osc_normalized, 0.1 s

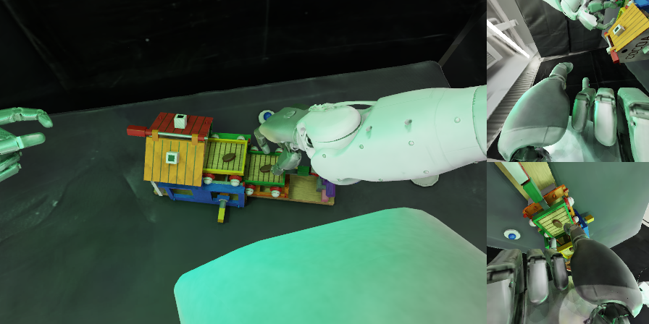R 460 -51 126, -6 10 -99, -99 -11 5, 33, tips -48 -73 199, -45 -115 199, -25 -78 97, -5 -81 92, 14 -86 82. L 479 313 312, -2 -99 -13, 83 6 -56, 39, tips -49 71 197, -48 119 197, -27 76 99, -5 78 94, 13 84 84. Camera 159 60 799, 41 -7 -91, -17 -98 0

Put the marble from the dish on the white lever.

[0.024, 0.014, 0.025, 0.016, -0.010, -0.013, 0.24, 0.000, 0.000, 0.000, 0.000, 0.000, 0.000, 0.000, 0.000, 0.000, 0.000, 0.000, 0.000, 0.000, 0.000, 0.000, 0.000, 0.000, 0.000, 0.000, 0.000, 0.000, 0.15, 0.000, 0.000, 0.000, 0.000, 0.000, 0.000, 0.000, 0.000, 0.000, 0.000, 0.000, 0.000, 0.000, 0.000, 0.000]
